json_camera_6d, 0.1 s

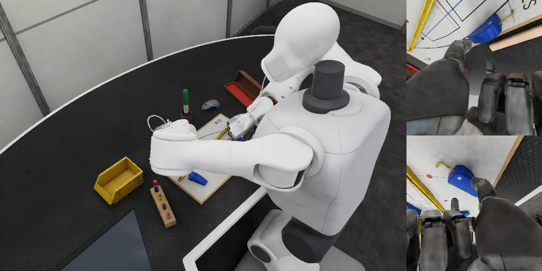R 127 54 1406, -24 69 69, 96 5 28, 43, tips -56 -70 198, -52 -123 198, -28 -79 95, -8 -80 88, 11 -87 81. L -127 36 1380, 7 60 80, -85 -38 36, 43, tips -52 74 192, -51 127 193, -26 85 90, -5 87 85, 13 92 75. Camera 1111, 0 -69 -73
{"right": {"position": [0.127, 0.054, 1.406], "rotation": [-0.160, -0.724, 0.671, 0.958, 0.050, 0.283], "gripper": 0.043, "thumb": [-0.056, -0.070, 0.198], "index": [-0.052, -0.123, 0.198], "middle": [-0.028, -0.079, 0.095], "ring": [-0.008, -0.080, 0.088], "little": [0.011, -0.087, 0.081]}, "left": {"position": [-0.127, 0.036, 1.380], "rotation": [-0.517, 0.708, -0.480, -0.853, -0.379, 0.359], "gripper": 0.043, "thumb": [-0.052, 0.074, 0.192], "index": [-0.051, 0.127, 0.193], "middle": [-0.026, 0.085, 0.090], "ring": [-0.005, 0.087, 0.085], "little": [0.013, 0.092, 0.075]}}

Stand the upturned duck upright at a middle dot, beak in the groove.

{"right": {"position": [0.129, 0.067, 1.421], "rotation": [-0.154, -0.720, 0.677, 0.954, 0.069, 0.290], "gripper": 0.046, "thumb": [-0.056, -0.070, 0.198], "index": [-0.052, -0.123, 0.198], "middle": [-0.028, -0.079, 0.095], "ring": [-0.008, -0.080, 0.088], "little": [0.011, -0.087, 0.081]}, "left": {"position": [-0.127, 0.036, 1.380], "rotation": [-0.517, 0.709, -0.480, -0.853, -0.379, 0.359], "gripper": 0.045, "thumb": [-0.052, 0.074, 0.192], "index": [-0.051, 0.126, 0.193], "middle": [-0.026, 0.085, 0.090], "ring": [-0.005, 0.087, 0.085], "little": [0.013, 0.092, 0.075]}}
